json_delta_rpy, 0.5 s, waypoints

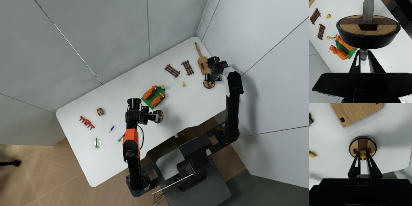R 360 -422 36, -3 1 -100, -48 -88 0, 14. L 328 72 159, -10 -54 -83, -79 55 -26, 20. Camera 119 148 1462, 20 -10 -98, -46 -89 0

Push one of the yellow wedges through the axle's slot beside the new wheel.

{"right": {"position": {"x": -22.6, "y": 174.7, "z": 95.1}, "rotation": {"roll": 2.3, "pitch": -23.0, "yaw": 2.6}, "grip": 0.00}, "left": {"position": {"x": 0.0, "y": -0.1, "z": 0.1}, "rotation": {"roll": -0.1, "pitch": 0.0, "yaw": 0.0}, "grip": 0.00}}
